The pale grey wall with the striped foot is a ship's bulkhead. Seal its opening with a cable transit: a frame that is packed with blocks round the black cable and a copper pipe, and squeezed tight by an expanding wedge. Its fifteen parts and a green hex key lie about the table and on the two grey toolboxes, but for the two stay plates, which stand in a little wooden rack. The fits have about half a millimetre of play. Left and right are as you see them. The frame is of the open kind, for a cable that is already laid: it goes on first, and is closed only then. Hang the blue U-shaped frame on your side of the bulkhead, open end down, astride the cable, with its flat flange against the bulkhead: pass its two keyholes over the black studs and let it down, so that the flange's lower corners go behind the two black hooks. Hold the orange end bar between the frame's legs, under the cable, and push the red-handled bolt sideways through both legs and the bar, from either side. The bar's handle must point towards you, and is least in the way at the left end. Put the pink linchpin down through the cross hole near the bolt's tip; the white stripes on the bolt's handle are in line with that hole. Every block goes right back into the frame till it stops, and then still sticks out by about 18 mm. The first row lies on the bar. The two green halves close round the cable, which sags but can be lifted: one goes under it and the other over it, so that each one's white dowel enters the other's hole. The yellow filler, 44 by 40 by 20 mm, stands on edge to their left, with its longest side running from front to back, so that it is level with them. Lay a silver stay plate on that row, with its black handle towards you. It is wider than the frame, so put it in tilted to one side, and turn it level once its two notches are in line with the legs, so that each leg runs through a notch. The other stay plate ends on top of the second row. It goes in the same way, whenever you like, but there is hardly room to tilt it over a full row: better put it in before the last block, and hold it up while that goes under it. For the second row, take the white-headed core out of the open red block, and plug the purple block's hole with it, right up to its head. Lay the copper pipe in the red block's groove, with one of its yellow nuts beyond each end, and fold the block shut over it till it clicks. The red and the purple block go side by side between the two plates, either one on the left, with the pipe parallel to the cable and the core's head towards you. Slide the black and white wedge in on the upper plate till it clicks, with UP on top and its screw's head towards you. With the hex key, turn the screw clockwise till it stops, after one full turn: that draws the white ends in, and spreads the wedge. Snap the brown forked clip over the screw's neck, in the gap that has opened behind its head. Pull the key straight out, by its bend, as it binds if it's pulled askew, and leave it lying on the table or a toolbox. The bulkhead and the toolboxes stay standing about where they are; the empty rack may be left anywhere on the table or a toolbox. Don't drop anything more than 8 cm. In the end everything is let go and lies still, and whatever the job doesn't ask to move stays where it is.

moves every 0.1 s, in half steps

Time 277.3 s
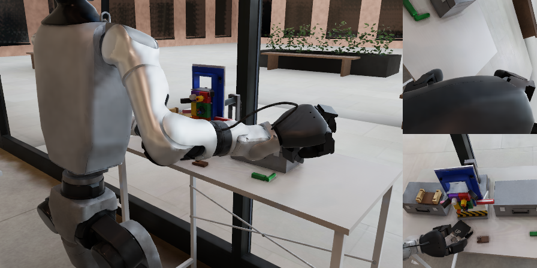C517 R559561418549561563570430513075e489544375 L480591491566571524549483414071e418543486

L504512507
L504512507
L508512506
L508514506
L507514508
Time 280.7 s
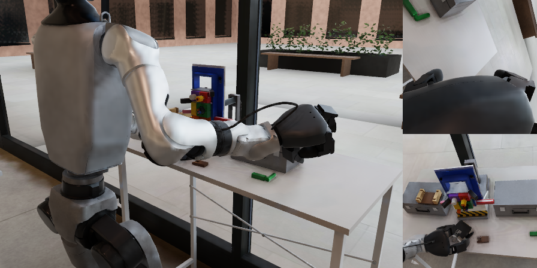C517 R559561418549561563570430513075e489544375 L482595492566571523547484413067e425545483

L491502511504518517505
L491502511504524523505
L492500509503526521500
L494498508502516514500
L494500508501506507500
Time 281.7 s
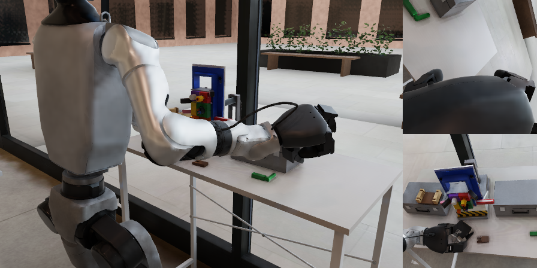C517 R559561418549561563570430513075e489544375 L481595493559580514534491406067e430542485

L501496504
hold
hold
hold
hold
L504498499500502497500
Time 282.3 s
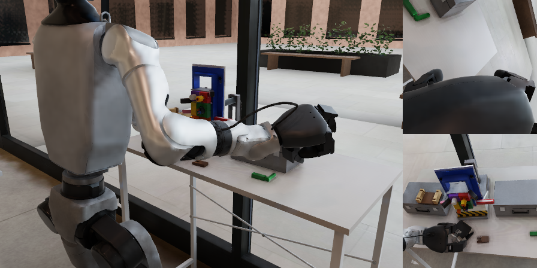C517 R559561418549561563570430513075e489544375 L481595493559579514534492406068e430542485

L509496498
L506496500
hold
hold
hold
hold
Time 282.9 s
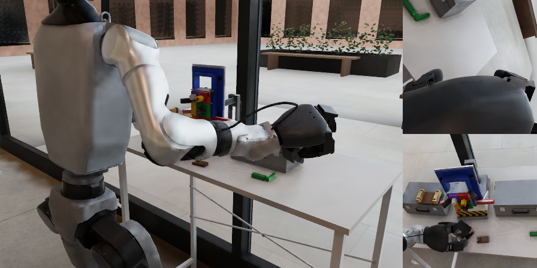C517 R559561418549561563570430513075e489544375 L482594493560579514533492406068e431542485

L500500497497500500460
L500500500499500498460
L500500500499500498460
L500500500500500500460
L500500500500500500460
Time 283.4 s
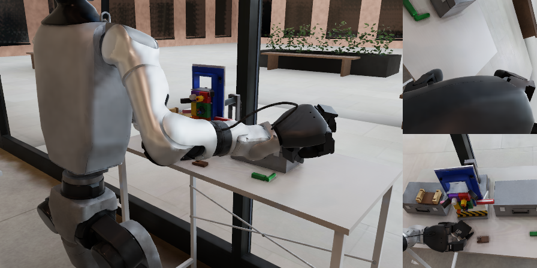C517 R559561418549561563570430513075e489544375 L482594493560579514533491406057e431542485

L500500500500500500460
hold
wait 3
L497484497
L493466492
L492432470495494494490
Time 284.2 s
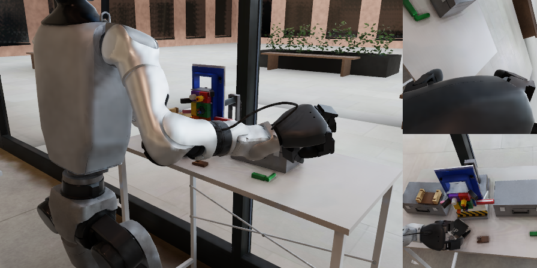C517 R559561418549561563570430513075e489544375 L480591494559579516535493406057e425539488

L495410443489490488490
L498384430488482484490
L504370425489478481490
L509358431493470482490
L514354440495464486490
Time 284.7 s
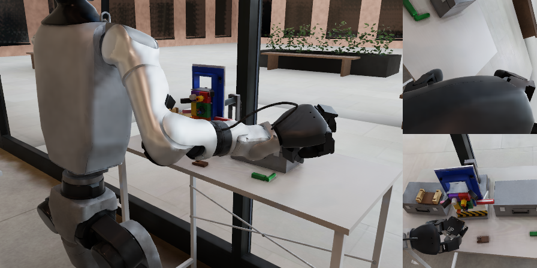C517 R559561418549561563570430513075e489544375 L478572484561576522548487413057e407531493

L525352459498452491490e488462513
L530354474499444498490e520470517
L540384500498444504490
L543416519495448507490
L540446534497458505490
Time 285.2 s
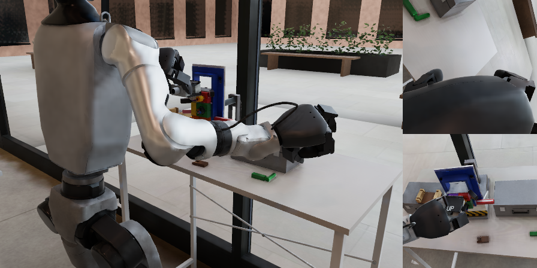C517 R559561418549561563570430513075e489544375 L487544480546577544578489438057e413526496

L532462536498466504490
L517480528500480503490
L508484515502490499490
L502488509502496496490
L502486506502498496490
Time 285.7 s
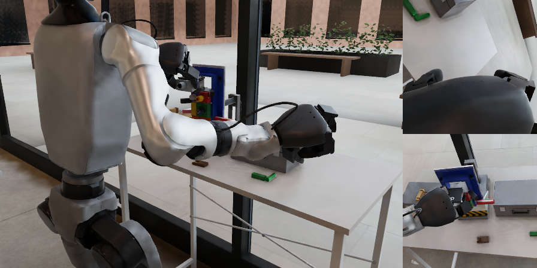C517 R559561418549561563570430513075e489544375 L490542484538579548584492447057e418525497

L502486506502498493490
L502486506500498494490
L501490504
L501494502
hold
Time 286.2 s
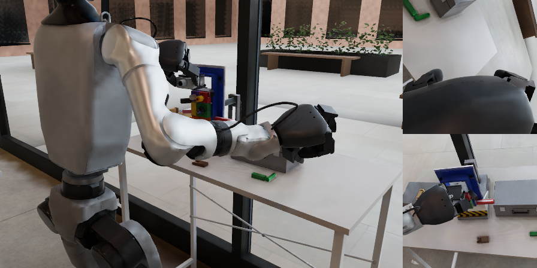C517 R559561418549561563570430513075e489544375 L490541484539578548584490447057e418525497

hold
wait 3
L501506502
L505510503500500503490
L508514506501498504490
L508520509501498507490
